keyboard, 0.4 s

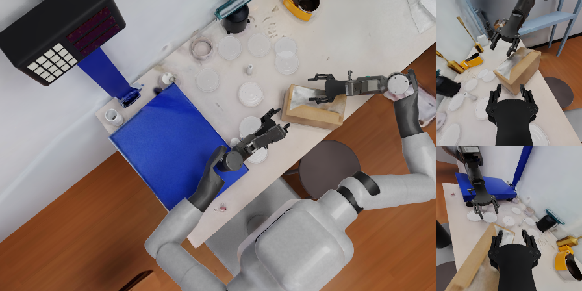R 314 1358 353, -94 35 2, -11 -34 93, 56. L 221 1406 264, 70 39 60, 54 25 -80, 55. Camera 1544, 0 99 12, 100 0 0

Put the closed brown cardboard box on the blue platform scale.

R> d96 s36 i5 e8 l1 x1
